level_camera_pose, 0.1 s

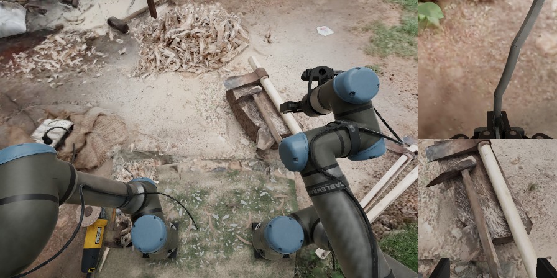R 299 606 457, 0 88 47, 100 0 0, 88. L -804 938 13, -4 100 7, 87 0 49, 8. Camera 1035, -1 87 50, 100 2 0
R575652364500588547600500500088 L299734253496600507587500549008

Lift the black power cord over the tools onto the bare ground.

L291747248496600508586500552000
